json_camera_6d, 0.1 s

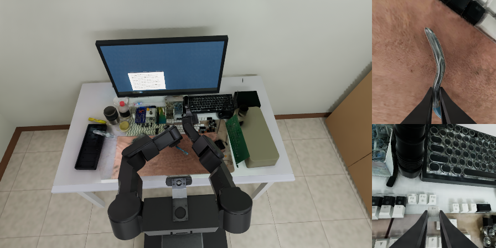R 43 -42 1520, 17 -19 97, 96 -20 -20, 16. L -72 133 1417, 6 49 87, 83 -51 23, 10. Camera 1294, -1 -55 -84
{"right": {"position": [0.043, -0.042, 1.520], "rotation": [-0.232, -0.962, -0.147, 0.959, -0.200, -0.203], "gripper": 0.016}, "left": {"position": [-0.072, 0.133, 1.417], "rotation": [-0.557, -0.704, 0.440, 0.828, -0.510, 0.232], "gripper": 0.010}}

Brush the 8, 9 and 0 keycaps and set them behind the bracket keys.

{"right": {"position": [0.047, -0.024, 1.531], "rotation": [-0.220, -0.968, -0.122, 0.961, -0.194, -0.196], "gripper": 0.011}, "left": {"position": [-0.074, 0.130, 1.422], "rotation": [-0.557, -0.714, 0.425, 0.829, -0.510, 0.230], "gripper": 0.000}}
